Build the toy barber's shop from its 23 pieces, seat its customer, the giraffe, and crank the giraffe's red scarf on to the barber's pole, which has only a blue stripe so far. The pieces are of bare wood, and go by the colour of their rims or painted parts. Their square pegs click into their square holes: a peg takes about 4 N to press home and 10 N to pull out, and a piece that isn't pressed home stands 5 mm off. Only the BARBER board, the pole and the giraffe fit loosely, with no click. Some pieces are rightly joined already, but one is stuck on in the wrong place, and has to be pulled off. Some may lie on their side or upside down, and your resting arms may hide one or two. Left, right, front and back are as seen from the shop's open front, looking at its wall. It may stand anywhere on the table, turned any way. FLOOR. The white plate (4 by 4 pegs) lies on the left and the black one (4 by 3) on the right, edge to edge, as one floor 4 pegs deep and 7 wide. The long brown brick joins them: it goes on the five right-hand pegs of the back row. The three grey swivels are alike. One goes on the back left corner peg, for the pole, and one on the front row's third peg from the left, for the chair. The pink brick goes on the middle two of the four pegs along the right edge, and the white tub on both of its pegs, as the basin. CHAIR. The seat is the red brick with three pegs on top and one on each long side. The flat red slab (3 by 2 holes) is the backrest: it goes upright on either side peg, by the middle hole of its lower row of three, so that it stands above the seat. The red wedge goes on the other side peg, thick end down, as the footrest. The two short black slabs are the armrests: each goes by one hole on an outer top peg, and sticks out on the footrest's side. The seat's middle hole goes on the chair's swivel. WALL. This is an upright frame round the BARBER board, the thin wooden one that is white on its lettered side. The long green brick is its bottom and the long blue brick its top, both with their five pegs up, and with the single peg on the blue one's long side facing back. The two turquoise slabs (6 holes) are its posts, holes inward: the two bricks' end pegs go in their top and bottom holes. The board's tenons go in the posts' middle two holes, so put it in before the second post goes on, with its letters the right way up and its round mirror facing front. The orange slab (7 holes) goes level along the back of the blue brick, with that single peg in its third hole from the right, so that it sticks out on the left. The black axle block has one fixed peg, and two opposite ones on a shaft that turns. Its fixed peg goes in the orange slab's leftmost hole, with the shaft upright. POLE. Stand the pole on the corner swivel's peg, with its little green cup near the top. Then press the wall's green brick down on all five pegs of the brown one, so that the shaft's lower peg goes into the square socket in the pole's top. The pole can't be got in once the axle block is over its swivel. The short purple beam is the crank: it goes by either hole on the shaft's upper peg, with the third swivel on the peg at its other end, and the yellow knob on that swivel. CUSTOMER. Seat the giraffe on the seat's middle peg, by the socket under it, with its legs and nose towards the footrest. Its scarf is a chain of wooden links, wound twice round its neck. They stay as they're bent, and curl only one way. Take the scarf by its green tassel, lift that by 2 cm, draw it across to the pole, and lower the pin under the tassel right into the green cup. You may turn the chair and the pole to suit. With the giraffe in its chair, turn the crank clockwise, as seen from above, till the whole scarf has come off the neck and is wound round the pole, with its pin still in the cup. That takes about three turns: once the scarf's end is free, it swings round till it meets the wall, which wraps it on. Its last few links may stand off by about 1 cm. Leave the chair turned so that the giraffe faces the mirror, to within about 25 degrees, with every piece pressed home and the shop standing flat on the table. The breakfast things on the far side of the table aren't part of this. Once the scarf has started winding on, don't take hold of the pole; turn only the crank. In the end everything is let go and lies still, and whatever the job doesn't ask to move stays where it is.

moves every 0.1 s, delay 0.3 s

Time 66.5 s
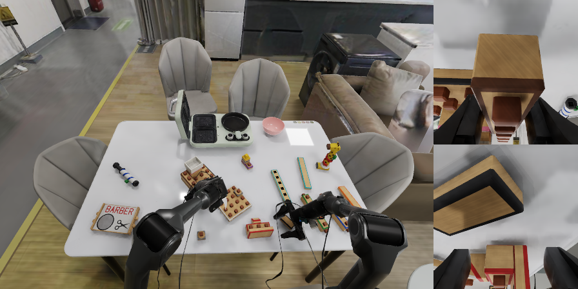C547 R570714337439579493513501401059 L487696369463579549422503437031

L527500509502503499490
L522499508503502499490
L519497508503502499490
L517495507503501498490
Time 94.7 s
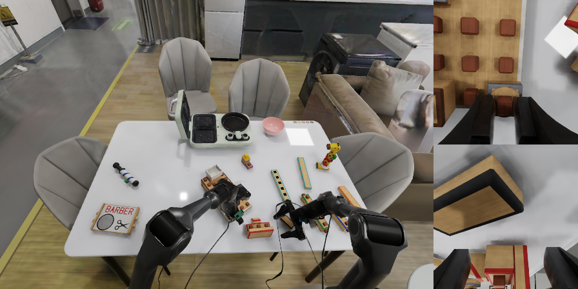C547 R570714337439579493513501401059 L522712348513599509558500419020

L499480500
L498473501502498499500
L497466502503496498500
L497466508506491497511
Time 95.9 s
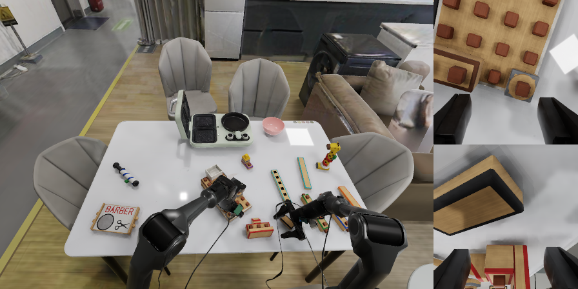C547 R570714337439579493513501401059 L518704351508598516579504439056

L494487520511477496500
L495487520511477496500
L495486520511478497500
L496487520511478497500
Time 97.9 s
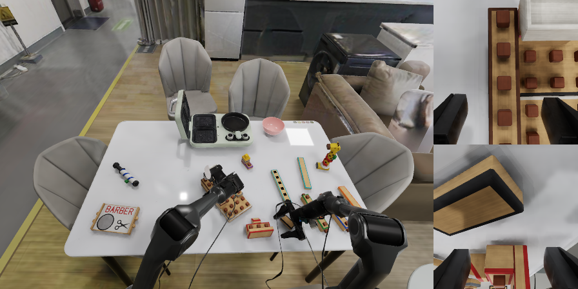C547 R570714337439579493513501401059 L506704371474588539584500555060

L492491513506498503500
L492489511505499503500
L494486510505500503500
L494485510505500502500
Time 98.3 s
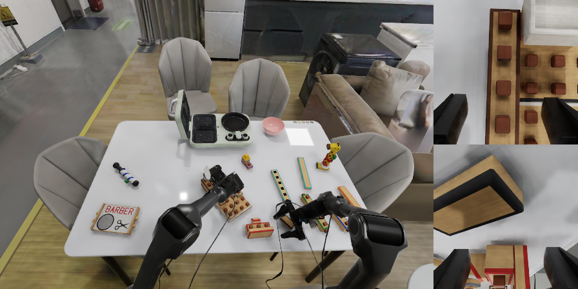C547 R570714337439579493513501401059 L506706372473588538582500558060

L494485509505500502500
L494485508505500503500
L495487506504500502500
L497490504503500501500
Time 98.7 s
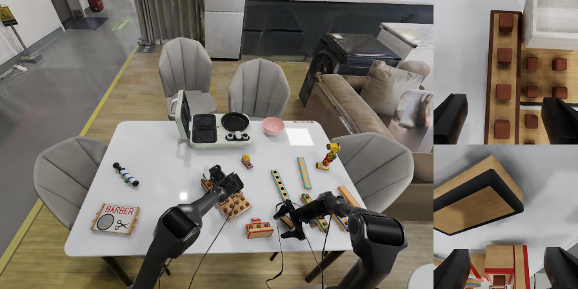C547 R570714337439579493513501401059 L505706373472588539581500558060

L499493502
L500494501
L500496501
L500498500
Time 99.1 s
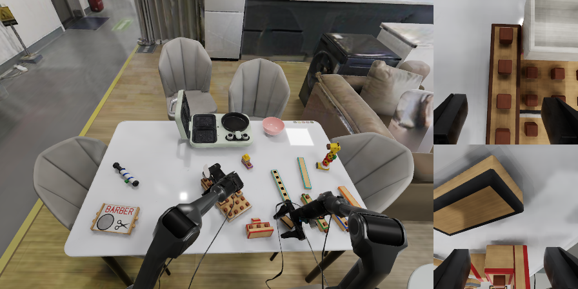C547 R570714337439579493513501401059 L504704374470586541581500558060

hold
hold
hold
hold
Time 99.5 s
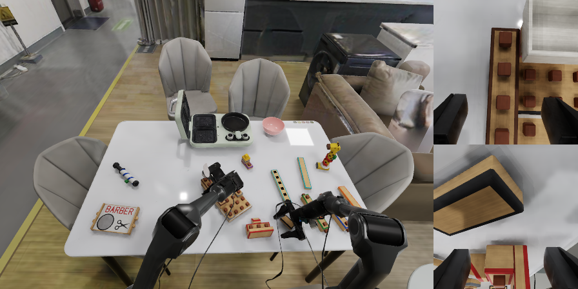C547 R570714337439579493513501401059 L504703375471586542581499558060

L497507503
L495513507
L495513506
L496516506
L496520505
L497521505
L497520505
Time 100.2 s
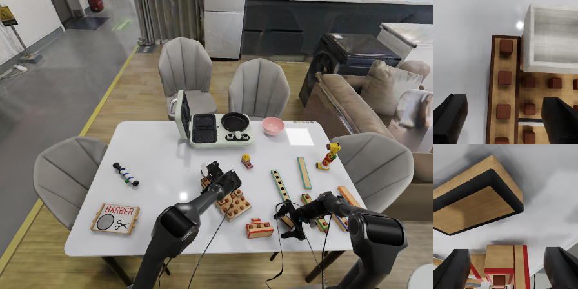C547 R570714337439579493513501401059 L502703377471586543581498559060

L498518504
L499515502
L499515502
L498516503
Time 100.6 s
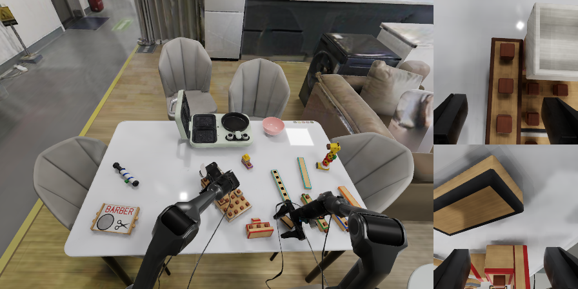C547 R570714337439579493513501401059 L501707378471586543581498559060

L498517503
L498515502
L499512500
L500510499499501501460
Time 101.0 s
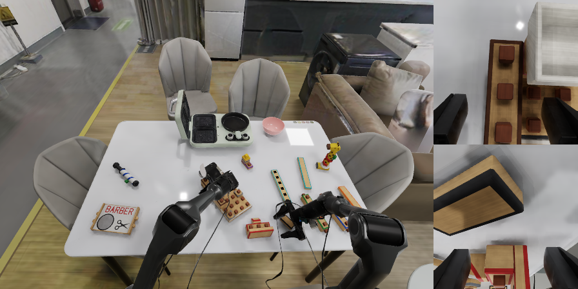C547 R570714337439579493513501401059 L500709379471586543581498559060

L501509499499501501460
L501509499499501501473
L501510499499501501488
L501509499499500501488
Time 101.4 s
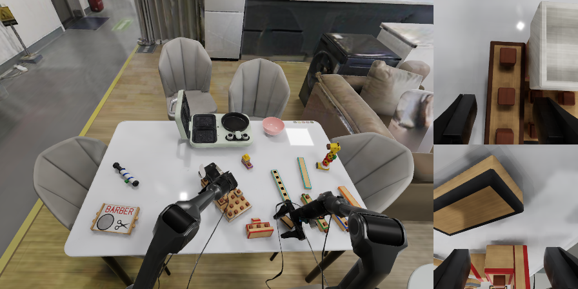C547 R570714337439579493513501401059 L500709380470585543581498559038

L500508499499500501488
L499508499
L500508499
L499508499
L499507499
L499508499
L499507498
L499507499
L499508499
L499503501499503500490
L498499503500507500490
L497500504500511501490
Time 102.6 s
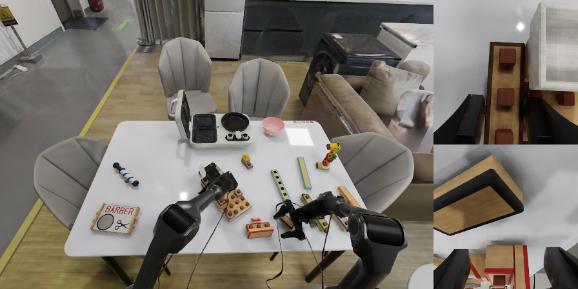C547 R570714337439579493513501401059 L500709380470585543581498559031

L495501506500514500490
L494501508500517500490
L493501510500519501490
L492501510499520501490
L492501510499520501490
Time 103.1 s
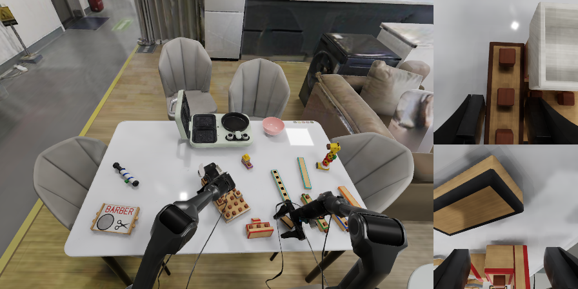C547 R570714337439579493513501401059 L500709380475585546586498551031

L493501508499520501490
L494502506499520501490
L495501505499520501490
L496502504499521501490
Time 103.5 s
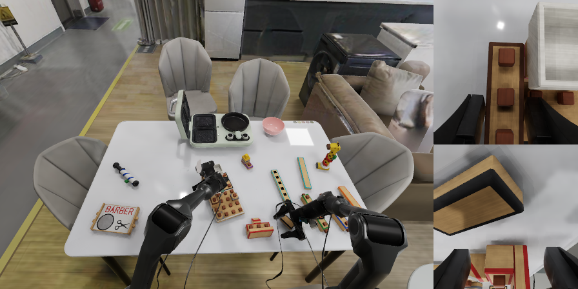C547 R570714337439579493513501401059 L497709384485585551595498532031

L498502504499521500490
L499502503499521500490
L500502503499521500490
L501501502500521500490
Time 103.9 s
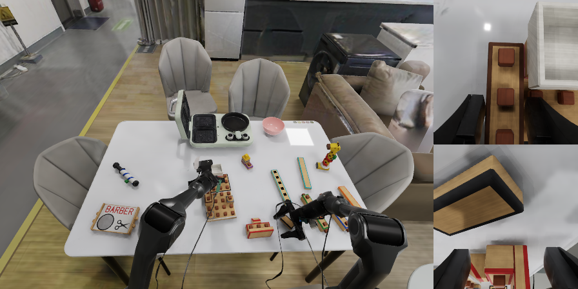C547 R570714337439579493513501401059 L495709386495585553599499512031

L501501502500520500490
L502501502501520500490
L503501502501519500490
L504501501501518499490
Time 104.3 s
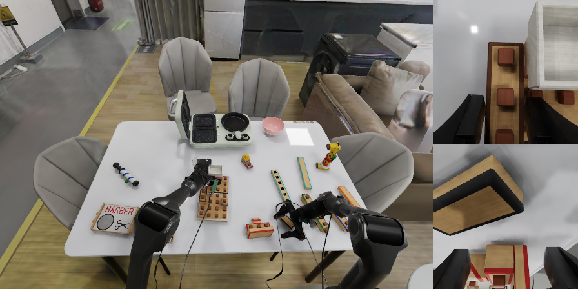C547 R570714337439579493513501401059 L494709387505586552600499491031

L505500501501515499490
L505501501501513499490
L505500501501508498490
L506500501501505498490
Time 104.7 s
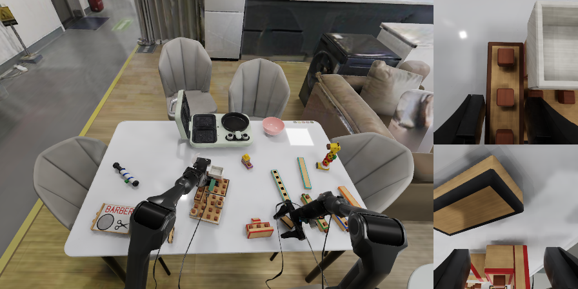C547 R570714337439579493513501401059 L493709388515586549596500471031

L506501501501503498490
L506500501501502498490
L505500501501502498490
L506500501501502498490
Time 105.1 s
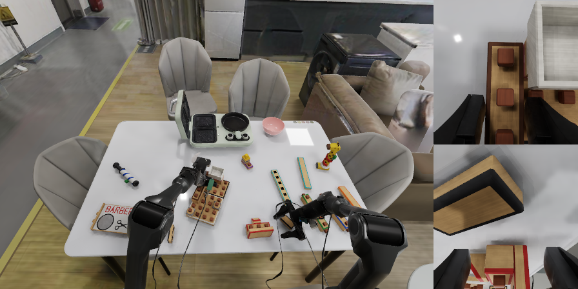C547 R570714337439579493513501401059 L493709388517586548594500466031

L505500501
L504500501
L503500501
L503500501
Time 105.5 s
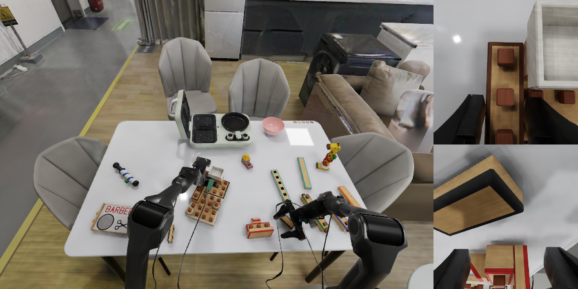C547 R570714337439579493513501401059 L493709388518586548593500464031

L502498501501499499514
L500497501501499500514
L500496501501499499509
L501491504502499499500
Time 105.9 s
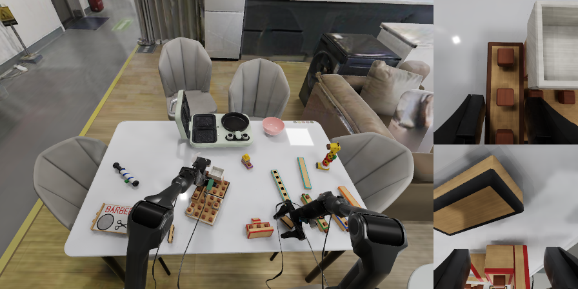C547 R570714337439579493513501401059 L493710388519586548593500463034

R501499501502495499500 L500482502503498498500
R502498501503491498500 L499477499503498498500
R502497501506484497500 L498472496503498498500
R502497500507480496500 L497466494503498498500
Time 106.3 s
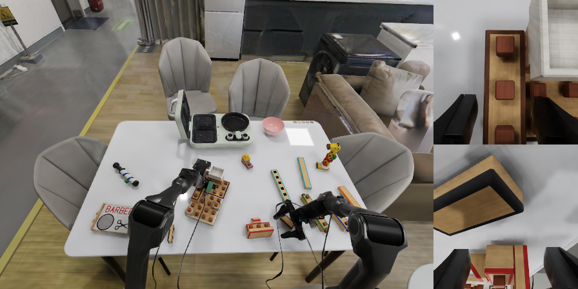C547 R570714337439579493513501401059 L493712387518587546593501463043

R503497500508477496500 L496465494503498498500
R503497500508476496500 L496466495503498498500
R504497500508476496500 L497473498503498498500
R504497501509476495500 L498479501503497498500
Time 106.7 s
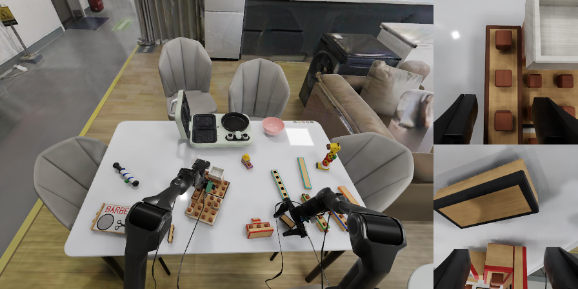C547 R571713338442581490527507404059 L492709384518587545593500462043

R504497501509475495500 L499483503503497498500
R505497501509475495500 L499485504503497498500
R505497502509475495500 L499484504503497498500
R505497502509476495500 L499484504503497498500
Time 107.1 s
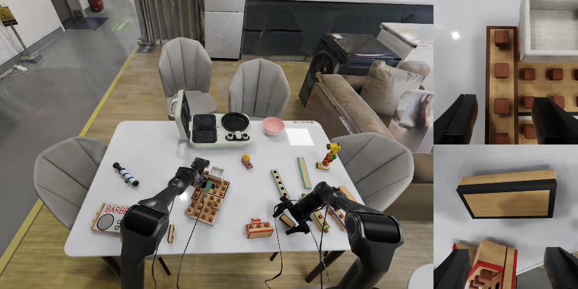C547 R572712338449584483551514415059 L492705382518587545592500462043

R505497502510476495500 L500487504503498498500
R506497503510476495500 L500491504502499499500
R506496504510475495500 L500494503
R506495505511475494500 L500496503
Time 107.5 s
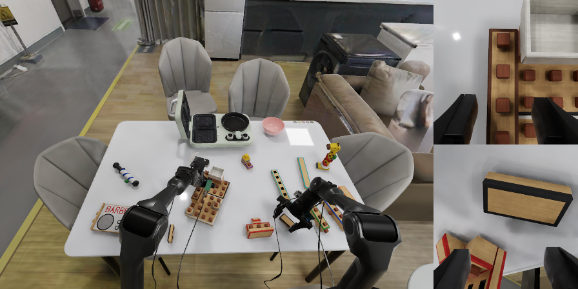C547 R574711338457588479572519433059 L491703382518587547593500463043

R506495504511475494500 L501497502
R506494504511476494500
R506493506512475495500
R507492507513475495500
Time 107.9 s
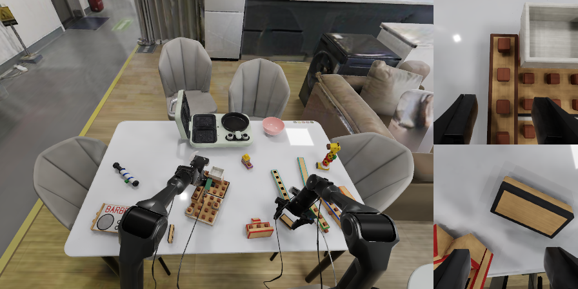C547 R575710339468592477589521459059 L491701383518586548593500464043

R507492508513475495500
R507492509513475494500
R507492510514476494500
R507492511514476494500
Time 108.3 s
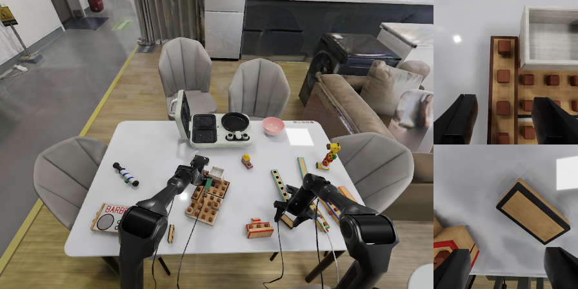C547 R577709339476595478597521485059 L491701383518586548593500464043

R507493512515475494500
R508493512515475494500
R508494512515475494500
R508494511514475494500
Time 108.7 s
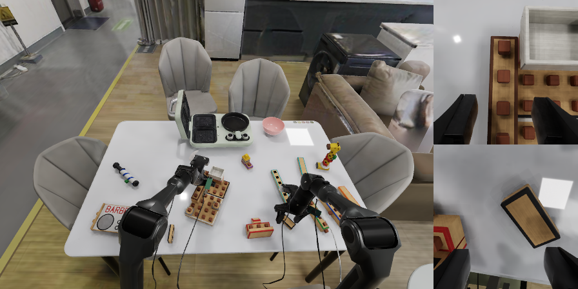C547 R578708339483597482598519508059 L491701383518586548593500464043

R508494511514475494500
R508494511515475494500
R507497512514477494500
R506500512513479495500
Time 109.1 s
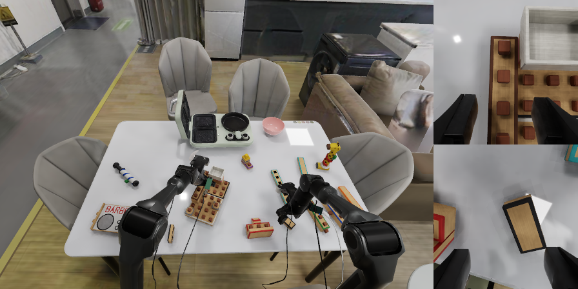C547 R580707341490599488593514535059 L491701383518586548593500464043

R505503512511485496500
R504505512510489496500
R503505512509492497500
R503503511508495497500
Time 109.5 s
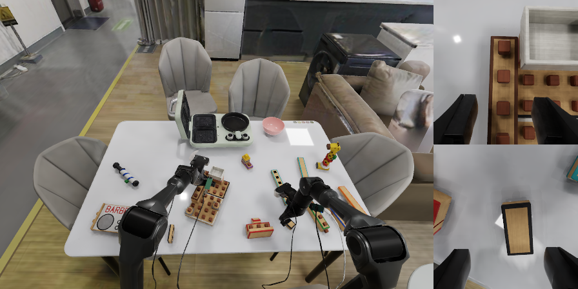C547 R581707341494600495583508556059 L491701383518586548593500464043

R502501510507496498500
R502499510507497498500
R503499510507497498500
R502498510506497498500
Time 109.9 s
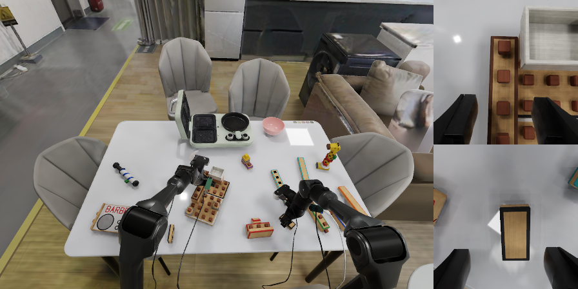C547 R582709342495600497579505561059 L491701383518586548593500464043

R502498510506497498500
R502498509506498498500
R501498507504499499500
R501498503
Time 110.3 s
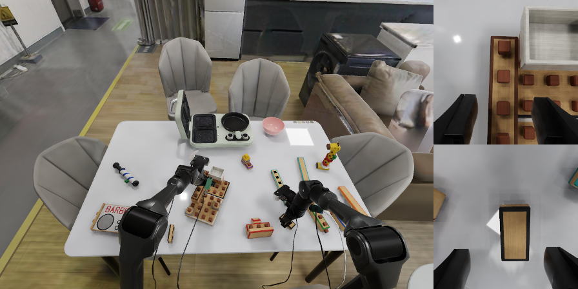C547 R582709342496600499578504562059 L491701383518586548593500464043

hold
hold
hold
hold
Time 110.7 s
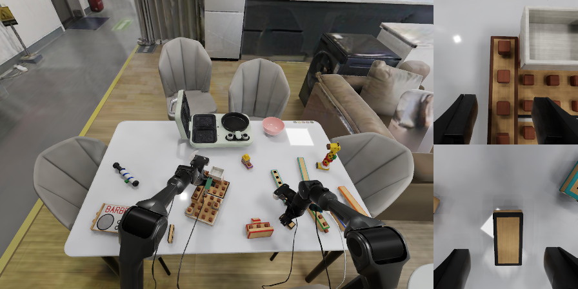C547 R582709344497600502578501563059 L491701383518586548593500464043

R500508501
R500515501
R500514501
R500517500
R500517500
R500518499
R500516499
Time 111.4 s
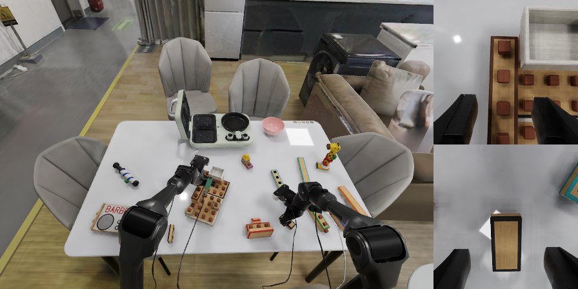C547 R582711344497600504578500563059 L491701383518586548593500464043

R500515499
R500514499
R499514499
R499513499
